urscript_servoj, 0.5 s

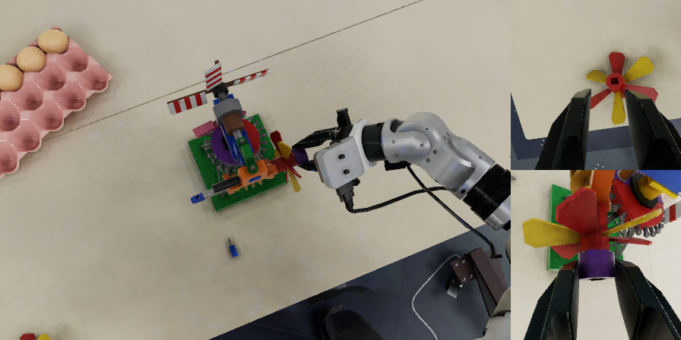R joints -56 -63 46 8 23 -7 47, 336 -87 110, 31 73 -61, 87 5 49, 24. L joints -13 112 -26 7 -80 40 -25, 209 387 104, 33 4 -94, -19 -98 -11, 25. Camera 141 53 829, 26 -9 -96, -33 -94 0
servoj([-0.9729, -1.1046, 0.7998, 0.1452, 0.3966, -0.1177, 0.8152]) # right
rq_move(181) # right
servoj([-0.2309, 1.9485, -0.4595, 0.1178, -1.3884, 0.7052, -0.4377]) # left
rq_move(176) # left

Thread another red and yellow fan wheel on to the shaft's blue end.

rq_move(255) # right
servoj([-0.1886, 2.1822, -1.0694, -0.1359, -1.4172, -0.2642, -0.1859]) # left
rq_move(204) # left
